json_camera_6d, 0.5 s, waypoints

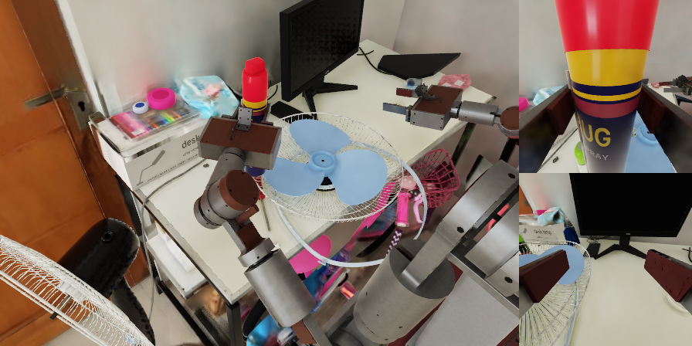R 380 -207 1139, -78 -26 56, 60 -57 57, 84. L -10 -143 893, 24 -70 67, 97 18 -16, 53. Camera 816, 0 -70 -71
{"right": {"position": [0.380, -0.207, 1.139], "rotation": [-0.171, -0.780, -0.602, 0.595, -0.569, 0.568], "gripper": 0.084}, "left": {"position": [-0.010, -0.143, 0.893], "rotation": [0.004, -0.692, -0.722, 0.970, 0.177, -0.165], "gripper": 0.053}}

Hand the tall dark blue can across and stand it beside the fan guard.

{"right": {"position": [0.283, -0.187, 1.038], "rotation": [-0.153, -0.759, -0.632, 0.502, -0.611, 0.612], "gripper": 0.084}, "left": {"position": [0.142, -0.235, 0.978], "rotation": [-0.010, -0.683, -0.730, 0.892, 0.324, -0.315], "gripper": 0.012}}
